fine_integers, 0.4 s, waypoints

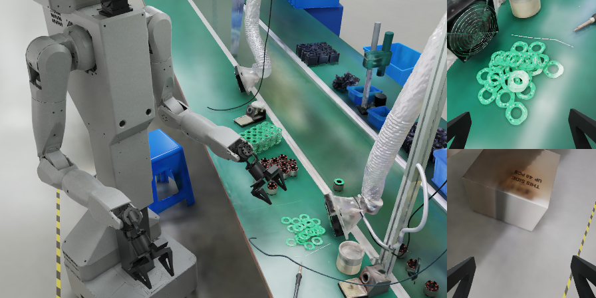R 602 -288 154, 80 -9 -60, 3 -98 18, 89. L 590 296 135, 78 10 -62, -2 -98 -18, 89. Base. Camera 1433 -855 1317, -58 59 -56, 71 70 0
60188,-28809,15406,26744,1586,13285,8897,59029,29641,13545,-26891,1420,-12925,8943,0,0,0

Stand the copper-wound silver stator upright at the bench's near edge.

60188,-28812,15407,26744,1585,13285,8897,59029,29642,13545,-26878,1413,-12944,8943,1963,-81,-388
